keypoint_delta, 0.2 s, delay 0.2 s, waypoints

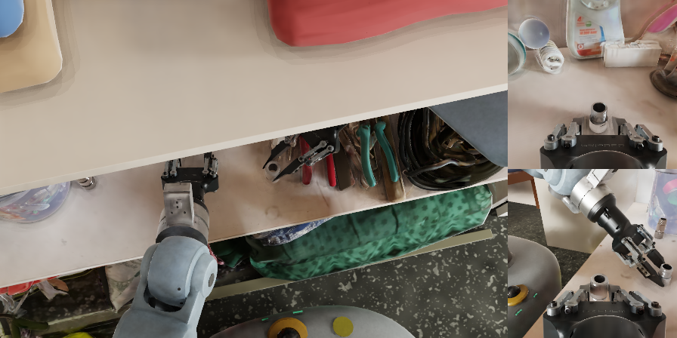R 31 942 274, -70 50 -52, -60 0 80, 26. L -105 988 335, -1 58 82, 100 0 1, 41. Camera 1003, 0 96 28, 100 0 0

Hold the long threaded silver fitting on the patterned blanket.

R500501500483499521515499479 L480470450504500500496500500
